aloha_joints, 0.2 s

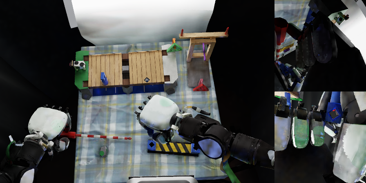R joints -22 -58 43 -149 -4 86, 343 7 115, -44 54 -72, -73 -68 -7, 18, tips 51 98 65, 57 57 70, 29 84 -6, 46 77 -14, 60 74 -27. L joints 59 -26 35 149 37 -106, 341 271 94, -3 -41 -91, 100 -10 1, 18, tips 25 -92 77, 28 -52 82, 19 -76 9, 36 -75 -1, 51 -74 -12. Camera 165 -7 924, 36 6 -93, 1 -100 -6
[1.032, -0.450, 0.611, 2.607, 0.653, -1.846, 0.19, 0.025, -0.092, 0.077, 0.028, -0.052, 0.082, 0.019, -0.076, 0.009, 0.036, -0.075, -0.001, 0.051, -0.074, -0.012, -0.380, -1.011, 0.755, -2.600, -0.075, 1.499, 0.19, 0.051, 0.098, 0.065, 0.057, 0.057, 0.070, 0.029, 0.084, -0.006, 0.046, 0.077, -0.014, 0.060, 0.074, -0.027]

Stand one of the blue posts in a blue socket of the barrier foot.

[1.032, -0.450, 0.611, 2.607, 0.653, -1.846, 0.00, 0.025, -0.092, 0.077, 0.028, -0.052, 0.082, 0.019, -0.076, 0.009, 0.036, -0.075, -0.001, 0.051, -0.074, -0.012, -0.509, -0.989, 0.695, -2.842, -0.218, 1.719, 0.00, 0.051, 0.098, 0.065, 0.057, 0.057, 0.070, 0.029, 0.084, -0.006, 0.046, 0.077, -0.014, 0.060, 0.074, -0.027]
